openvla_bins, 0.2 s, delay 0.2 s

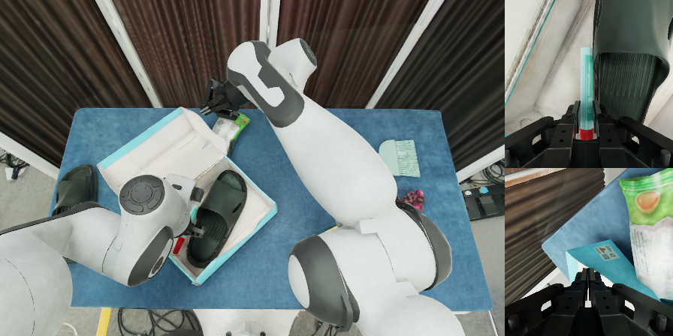R -127 -164 874, -76 26 60, 55 76 36, 1. L -172 157 795, 0 35 94, 96 28 -10, 15. Camera 868, -1 -36 -93

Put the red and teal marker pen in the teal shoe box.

128 128 128 127 128 128 1 129 129 129 128 128 128 1
